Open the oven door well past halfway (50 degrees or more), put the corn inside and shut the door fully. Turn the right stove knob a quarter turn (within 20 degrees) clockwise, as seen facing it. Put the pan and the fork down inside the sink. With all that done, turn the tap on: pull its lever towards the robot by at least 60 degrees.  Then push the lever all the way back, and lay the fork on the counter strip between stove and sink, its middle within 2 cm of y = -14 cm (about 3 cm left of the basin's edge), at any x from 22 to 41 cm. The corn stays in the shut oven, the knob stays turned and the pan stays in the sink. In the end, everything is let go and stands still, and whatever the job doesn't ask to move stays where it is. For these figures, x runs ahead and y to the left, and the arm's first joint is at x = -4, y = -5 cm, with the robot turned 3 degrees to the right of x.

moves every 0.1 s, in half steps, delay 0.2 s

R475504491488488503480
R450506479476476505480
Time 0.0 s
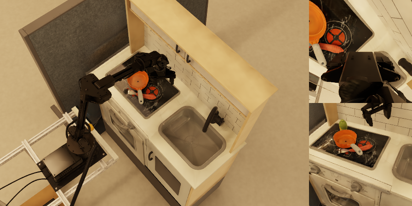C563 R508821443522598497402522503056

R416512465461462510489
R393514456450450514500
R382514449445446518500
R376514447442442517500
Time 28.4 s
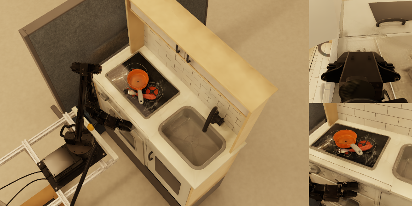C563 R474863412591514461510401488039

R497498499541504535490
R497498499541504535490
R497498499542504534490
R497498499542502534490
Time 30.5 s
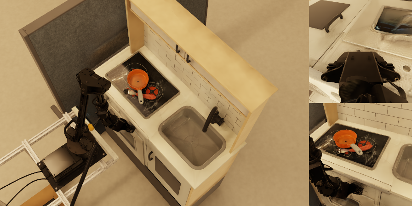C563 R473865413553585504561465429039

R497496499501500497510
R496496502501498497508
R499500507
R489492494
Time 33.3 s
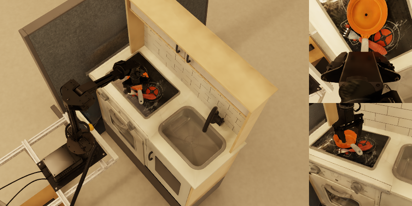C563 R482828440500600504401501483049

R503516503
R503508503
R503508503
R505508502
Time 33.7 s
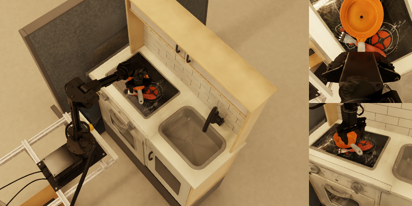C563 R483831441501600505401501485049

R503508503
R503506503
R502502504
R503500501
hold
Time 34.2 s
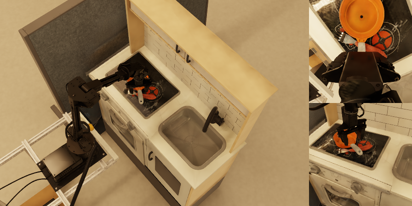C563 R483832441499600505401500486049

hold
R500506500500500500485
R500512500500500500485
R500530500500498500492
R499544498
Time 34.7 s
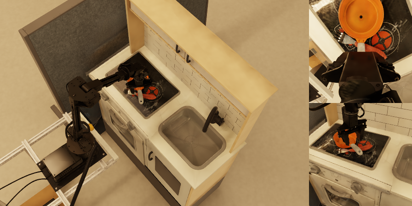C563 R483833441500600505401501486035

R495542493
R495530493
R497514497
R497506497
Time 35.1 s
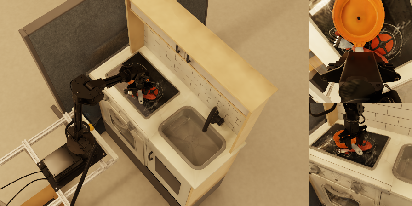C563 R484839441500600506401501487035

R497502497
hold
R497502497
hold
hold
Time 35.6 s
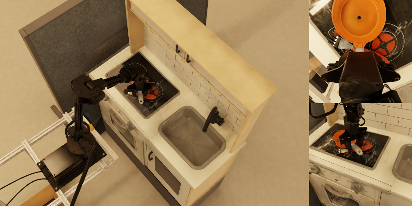C563 R484840441500600506401500487035

hold
hold
R500500500500500500465
R500500500500500500465
R500500500500500500480
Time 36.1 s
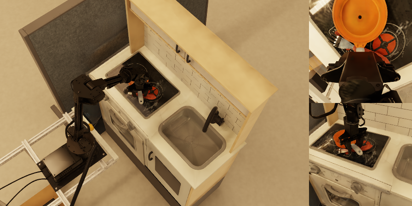C563 R484840441500600505401500487027

R500500500500500500482
R500500500500500500482
R501500502500500500482
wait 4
R504472500499502498490
R508446503500502496490
R517442489500514496490
R529442481502528495490
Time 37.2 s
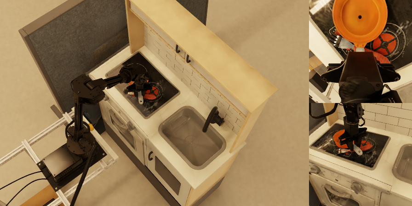C563 R483839440498600504401499486018

R551456455500554496490
R567468436500574496490
R580486417500586496490
R585500413500592496490
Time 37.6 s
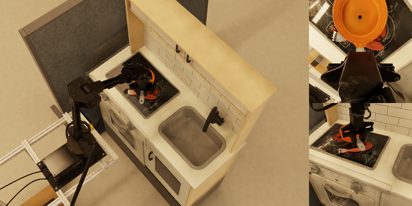C563 R488832436500600505401499513018

R585508407499594498490
R581514404497594499490
R581520402497594499490
R581522402497592499490
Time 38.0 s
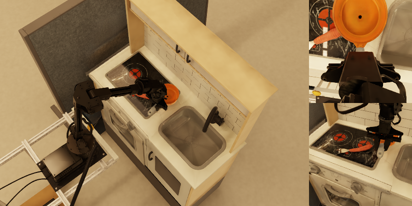C563 R502832420502600503428499570018

R579528403496590500490
R577534403496590500490
R577544420497574499490
R581552439498558496490
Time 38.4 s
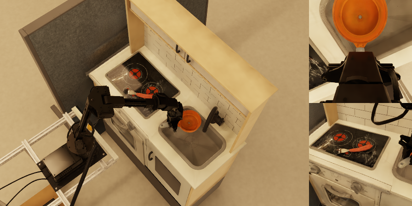C563 R517837403503600500486501599018

R558554463499536498490
R537550480501520497490
R515552489500510500490
R502558495
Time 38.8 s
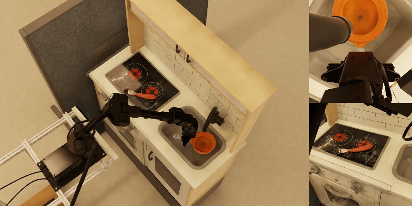C563 R530849393503600498522501598018

R498544496
R498532494499502503490
R502514495
R503504497
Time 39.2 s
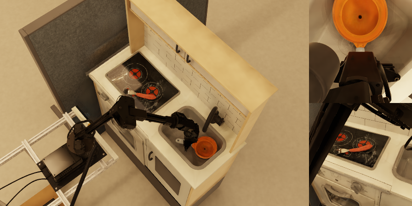C563 R531856393504600498523501597018

hold
R500502496
R502502495
R502502495
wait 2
R499496498500502500516
R499488498498500501516
R500484500499500498512
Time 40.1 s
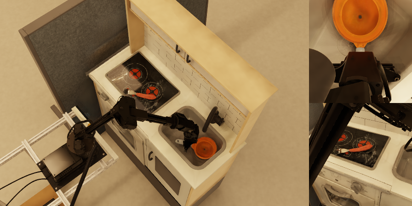C563 R531857393504600498524501597020

R499480503
R496458510500496500500
R494436518
R485428528
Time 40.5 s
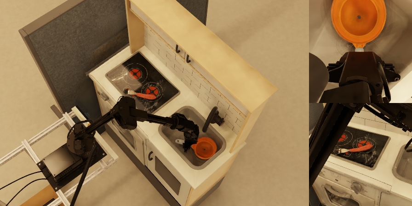C563 R531856392504600498524501597032

R476434531497496499500
R452438561496496502500
R431442585497498503500
R417448603500494504500
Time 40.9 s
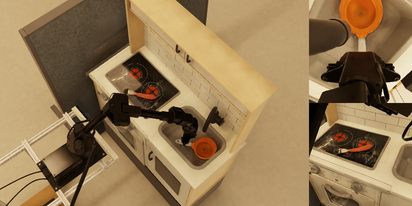C563 R528845395504600498527501596032

R412452612501494502500
R408458612501494502500
R406462612501492502500
R404470609503492501500
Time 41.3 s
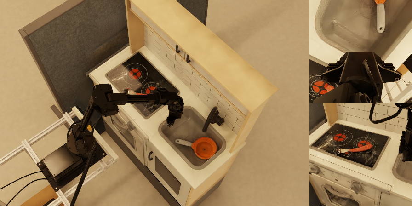C563 R514838413501600497530502595032

R403476605503492501500
R416496589503492501500
R428516573503492501500
R453528543501494502500
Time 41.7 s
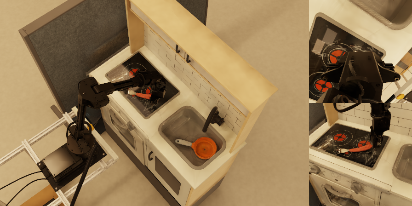C563 R498834432501600498531502595032

R475530523500494500500
R485520511
R491506504
R493498505
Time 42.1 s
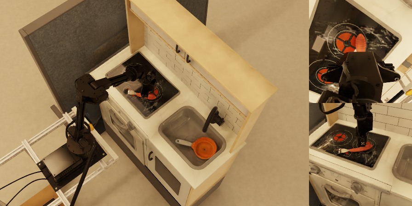C563 R490839439500600498529502596032

R493498503
R493498503
R494498502
R495498504
R496498502
hold
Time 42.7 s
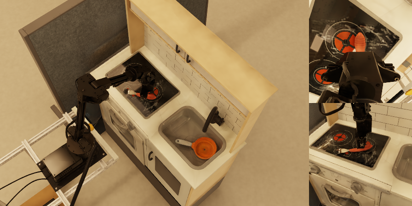C563 R490839439500600498528502596032

hold
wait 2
R500520500
R500538500
R497536499
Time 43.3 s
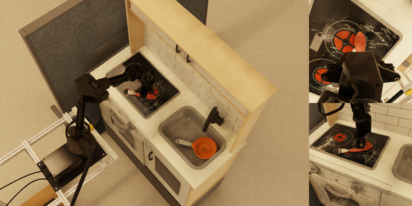C563 R490839439500600498528502596032

R497534497
R499518498
R497508499
hold
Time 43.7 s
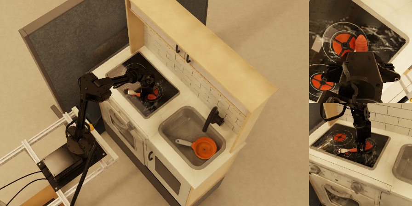C563 R490845440501600499528501596032

hold
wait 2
R500502500500500500467
R500502500500500500467
R499502498498500501481
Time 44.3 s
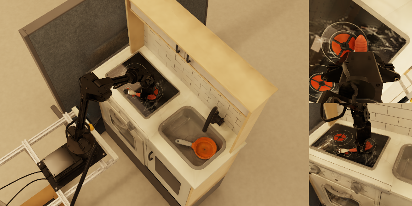C563 R490845440500600499528501596020

R499502498500498500481
R499502498500500500481
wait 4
R503472501
R508444503504498498490
R528438490503494497490
R546440475503492497490
R578458453503484497490
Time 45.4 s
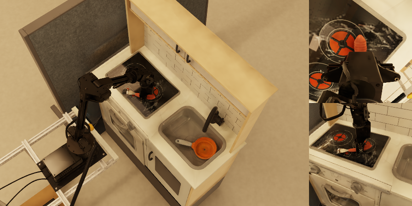C563 R489843439498600497527504596020

R603478434502478499490
R616492420500478500490
R616504413498478501490
R612514410500476500490
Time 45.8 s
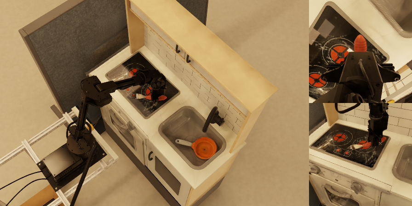C563 R502836431500600499508501600020

R612518408502476499490
R594526418501482502490
R578534431501486502490
R551534455500490500490
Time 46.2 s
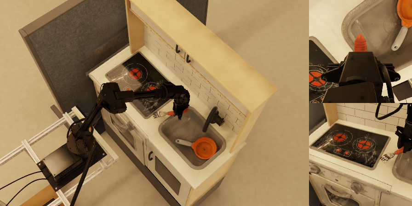C563 R523840417500600499486501599020

R532532472501496497490
R514544488
R503556492499500498490
R498564494
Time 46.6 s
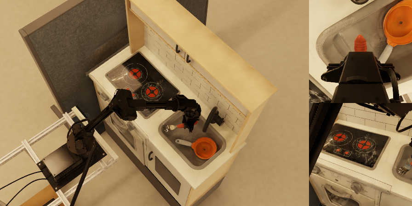C563 R532849409499600499479501598020

R500566496
R500550496
R500530496
R503510497
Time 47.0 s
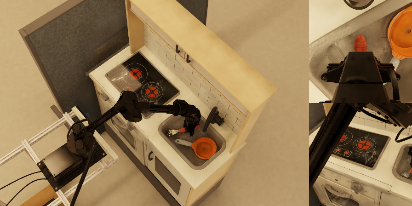C563 R532860409500600499479501598020

R505500496
R503500497
R503500497
R503502497
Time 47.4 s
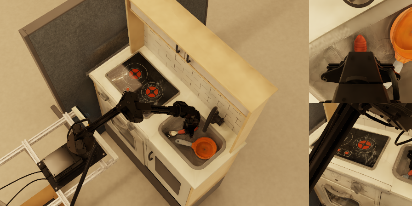C563 R532862409500600499479501598020

R503500497
R503500497
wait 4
R502494499500500500514
R501488497500500500513
R502478499500500500510
R501470502
R507452506501500497500
R509436505
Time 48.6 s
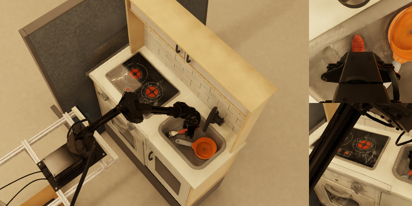C563 R533862408500600499479501598031

R507448506
R504470505
R503482503
R502484504
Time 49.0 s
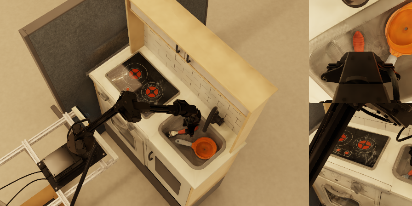C563 R532857408499600499479501598031

R502484504
R503484503
R503486503
R503490503
R501494502
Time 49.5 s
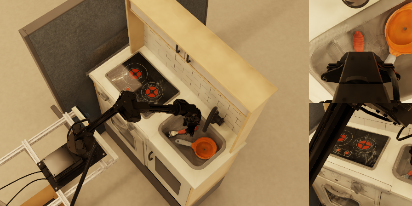C563 R533855408500600499479501598031

hold
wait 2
R484492487500500500508
R469482476500502500508
R462456449500508504500
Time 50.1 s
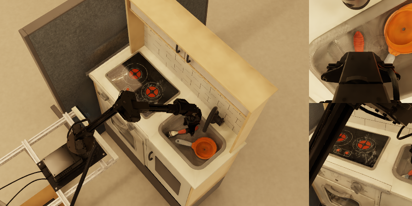C563 R533854408501600499479501598034

R461442421500514511500
R483442407503520512500
R503454402505524513500
R519482414509526516500
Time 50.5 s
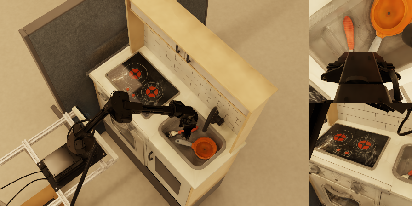C563 R526843397495600499485500599038

R533502428511526515500
R545514436518528512500
R555514440526532506500
R560502456532536493500
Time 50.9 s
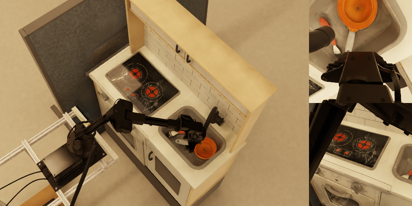C563 R531839385487599507500493600038

R559494471535540485500
R558486498535538481500
R562478520536536477500
R563470563538532478500
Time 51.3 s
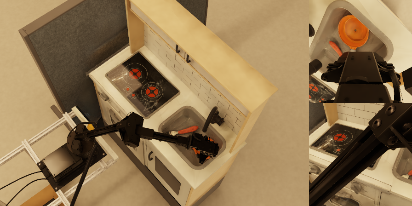C563 R543837379498595532521469593038

R565466594541528479500
R556474604534520484500
R550484609525512487500
R534504583511504495500
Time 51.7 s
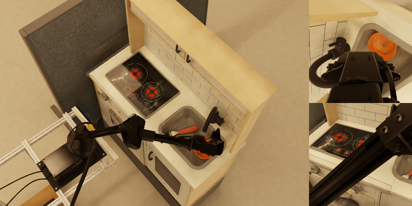C563 R555829389521581554534442574038

R522518558
R510522528
R502518510
R501510502
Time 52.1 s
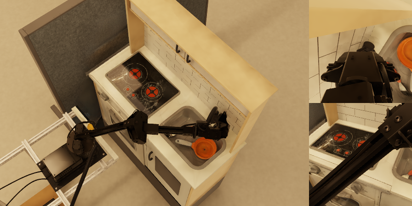C563 R561827405526575560533434568039

R502510499
R502508499
R502508499
R502508499
R502506499
R500506500
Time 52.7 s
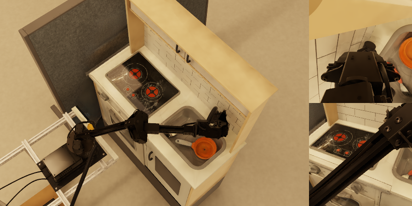C563 R561828406525575560533434568039

hold
hold
hold
R508506494
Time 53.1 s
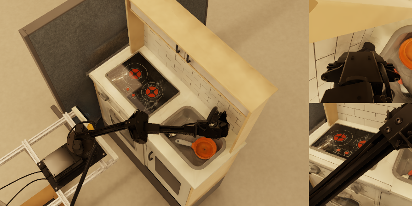C563 R561828406526575560534434568039

R515516489499504498500
R509532490
R499538492500500504500
R500520494
R498512496
